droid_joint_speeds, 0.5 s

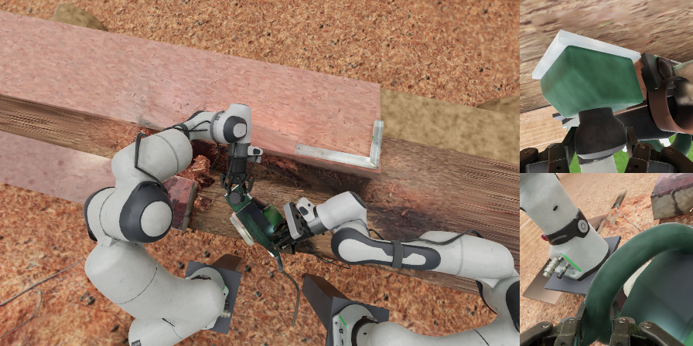R joints -53 72 75 -147 -24 145 -55, 225 96 140, -56 65 -51, 82 35 -44, 28. L joints -140 -45 134 -106 11 78 -9, 363 264 114, -86 -14 -50, 1 -96 26, 55. Camera 277 147 1053, 21 5 -98, 23 -97 0

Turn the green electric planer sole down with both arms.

[0.00, 0.11, -0.06, 0.11, 0.04, -0.13, -0.05, 1.00, -0.15, -0.17, 0.10, 0.23, 0.00, -0.14, -0.04, 0.84]
